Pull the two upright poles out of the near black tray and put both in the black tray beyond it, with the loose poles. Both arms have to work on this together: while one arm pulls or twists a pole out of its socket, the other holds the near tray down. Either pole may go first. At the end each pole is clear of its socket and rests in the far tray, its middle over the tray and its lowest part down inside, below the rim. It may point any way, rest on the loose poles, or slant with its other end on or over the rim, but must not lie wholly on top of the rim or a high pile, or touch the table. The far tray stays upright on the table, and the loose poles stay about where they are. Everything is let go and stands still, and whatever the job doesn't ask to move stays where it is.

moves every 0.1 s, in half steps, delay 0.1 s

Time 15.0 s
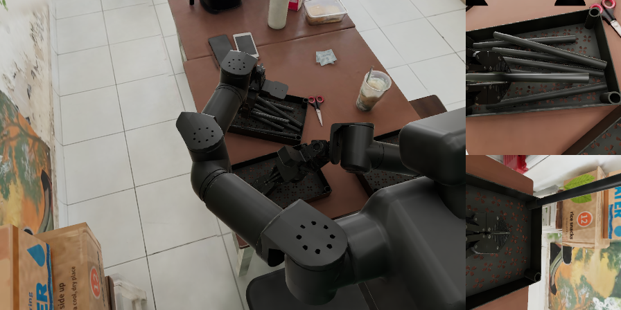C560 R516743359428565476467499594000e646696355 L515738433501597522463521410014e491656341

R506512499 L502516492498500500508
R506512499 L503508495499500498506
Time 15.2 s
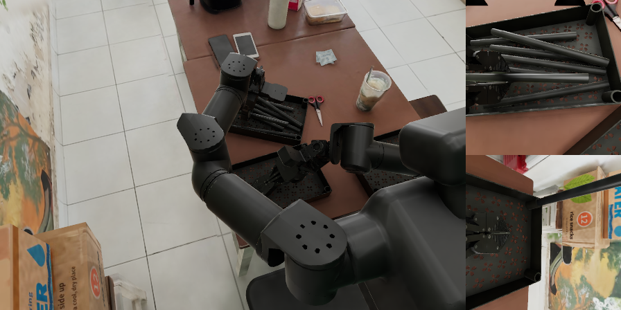C560 R516743359428565476467499594000e646696355 L515739432501598522463521410021e491657341

R506512499 L503508495
R506512499 L501508494
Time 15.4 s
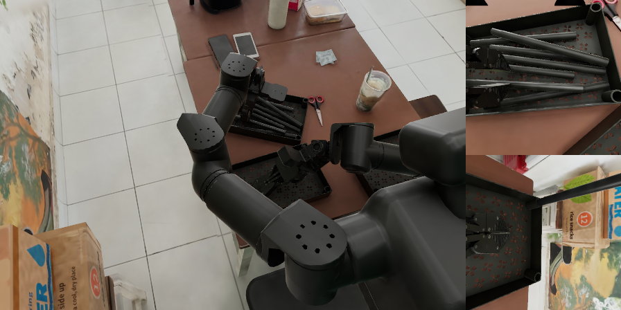C560 R516743359428565476467499594000e646696355 L515739432501598522462521410022e491657341

R506512499 L501508494
R506512499 L501506494498500500506
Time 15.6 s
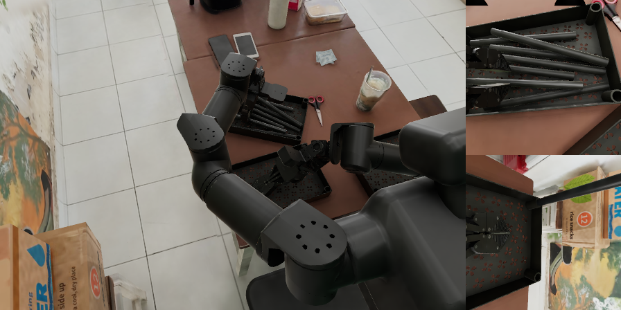C560 R516743359428565476467499594000e646696355 L515739432501598522462521410022e491657341

R506512499 L503504495498500500507
R506512499 L502482490498500500508
